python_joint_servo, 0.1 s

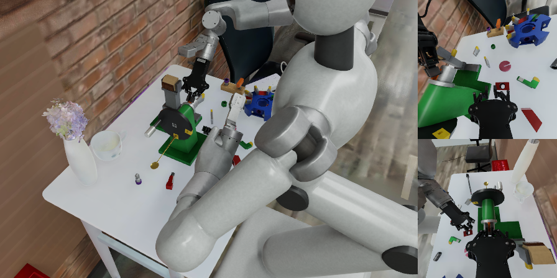R joints 63 52 -73 -92 39 23 59, 419 -76 180, -3 71 -70, 100 1 -3, 6. L joints -41 38 90 -118 -30 37 16, 322 -65 74, 48 -62 -62, -87 -30 -38, 16. Camera -76 710 983, 32 -60 -73, -88 -47 0
right.servo_j([1.106, 0.911, -1.278, -1.606, 0.677, 0.400, 1.031])
right.gripper.move(0.006)
left.servo_j([-0.711, 0.670, 1.570, -2.055, -0.525, 0.646, 0.288])
left.gripper.move(0.016)

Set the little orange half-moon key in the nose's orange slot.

right.servo_j([1.106, 0.911, -1.278, -1.606, 0.678, 0.400, 1.031])
right.gripper.move(0.020)
left.gripper.move(0.017)
